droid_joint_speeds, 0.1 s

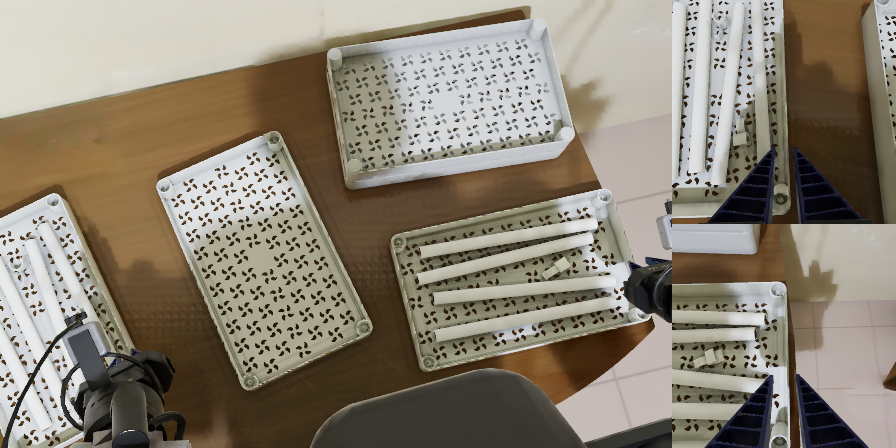R joints 28 -25 -31 -128 -48 72 -102, 228 -442 62, 54 -3 -84, -5 -100 0, 24. L joints 16 23 -10 -141 0 81 58, 298 274 63, 58 12 -81, 20 -98 0, 20. Camera 146 22 1095, 24 -7 -97, -27 -96 0

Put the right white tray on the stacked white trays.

[-0.02, 0.11, 0.16, 0.22, 0.11, -0.20, -0.15, 0.78, 0.00, 0.00, 0.00, 0.00, 0.00, 0.00, 0.00, 0.82]
